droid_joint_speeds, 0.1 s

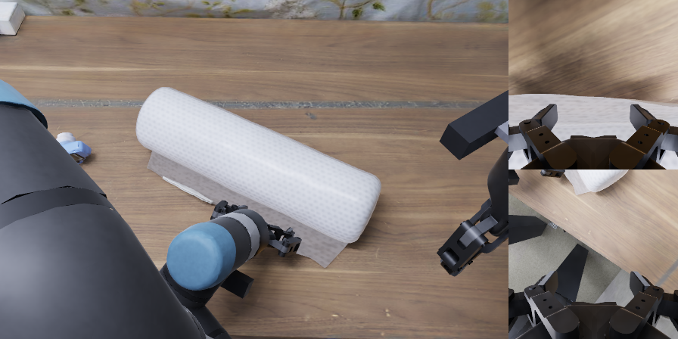R joints -204 -116 117 -89 -90 -57, 325 -248 298, -3 1 -100, 54 -84 -2, 85. L joints -228 -57 137 -207 -78 164, 489 -20 13, 55 -30 -78, 48 88 -1, 85. Camera 109 -3 790, 53 1 -85, 1 -100 0

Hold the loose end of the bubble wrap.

[0.03, 0.00, 0.01, -0.01, -0.04, -0.23, 0.00, -0.14, -0.03, 0.09, -0.04, 0.08, -0.12, 0.00]
